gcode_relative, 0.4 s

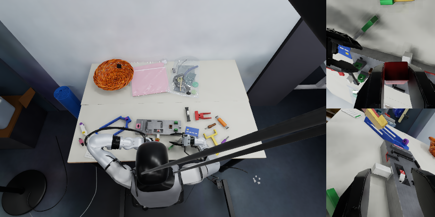R 236 -84 74, 17 98 -3, 87 -14 47, 40. L 190 12 113, 20 -42 -88, 9 91 -41, 19. Camera -104 -33 1046, 49 -1 -87, -5 -100 -2

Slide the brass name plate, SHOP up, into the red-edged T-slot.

T2 G91 G1 X18.5 Y14.4 Z-26.1 A9.0 B-13.7 C-1.2 S5.7
